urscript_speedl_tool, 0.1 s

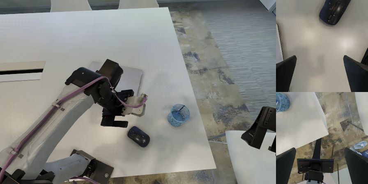R 343 397 53, 16 88 45, 93 1 -36, 87. L -76 537 175, 42 90 -10, -16 -4 -99, 87. Camera 702, 0 89 46, 100 0 0

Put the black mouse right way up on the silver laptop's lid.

speedl(in_tool([0.000, 0.000, 0.000, 0.00, 0.00, 0.00]), a=5) # right
rq_move(0) # right
speedl(in_tool([0.012, 0.021, 0.081, -0.30, -0.01, 0.60]), a=5) # left
rq_move(0) # left
